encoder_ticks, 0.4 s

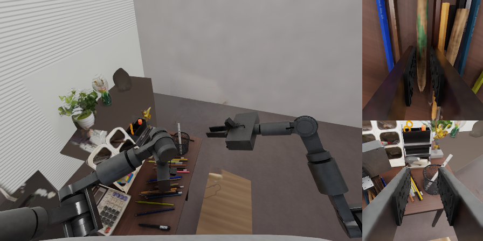R joints 140 -68 -110 -88 75 75 -33, 563 -130 247, 40 79 -46, 89 -45 1, 27. L joints -123 -105 151 -79 -23 107 16, 459 67 21, 0 -1 -100, -99 -13 0, 13. Torso joints 177. Base. Camera 57 0 746, 76 -1 -65, -1 -100 0
3635,1275,798,1049,2898,2906,1675,27,651,856,3768,1145,1784,3262,2225,13,177,0,0,2048

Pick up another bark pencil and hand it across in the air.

3635,1275,798,1049,2898,2906,1675,28,653,855,3768,1151,1788,3255,2229,13,177,0,0,2048
